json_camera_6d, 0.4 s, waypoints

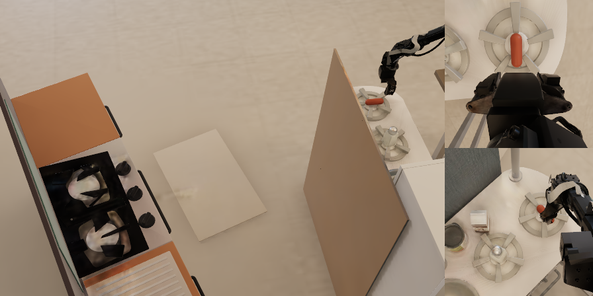R 549 -207 1850, 3 61 80, -5 -79 61, 56. Camera 1466, 0 -59 -81
{"arm": {"position": [0.549, -0.207, 1.850], "rotation": [-0.998, 0.059, -0.011, -0.054, -0.794, 0.606], "gripper": 0.056}}

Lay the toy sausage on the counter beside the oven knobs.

{"arm": {"position": [0.551, -0.205, 1.862], "rotation": [-0.999, 0.042, -0.021, -0.047, -0.803, 0.594], "gripper": 0.056}}
